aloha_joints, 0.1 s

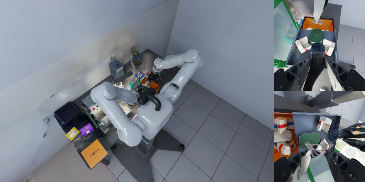R joints -88 35 56 -119 -63 -39 -30, 284 -292 205, 10 53 -84, -16 84 51, 36. L joints -42 -93 41 -125 -134 -4 15, 239 -169 186, 15 -59 -79, -97 -26 2, 34. Camera -181 348 1260, 38 -41 -83, -72 -69 1
[-0.732, -1.624, 0.711, -2.190, -2.332, -0.067, 0.266, 0.43, -1.533, 0.606, 0.970, -2.083, -1.095, -0.675, -0.518, 0.45]

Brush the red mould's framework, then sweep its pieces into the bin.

[-0.833, -1.657, 0.546, -2.186, -2.609, 0.160, 0.345, 0.30, -1.585, 0.580, 0.998, -1.967, -1.116, -0.708, -0.502, 0.31]
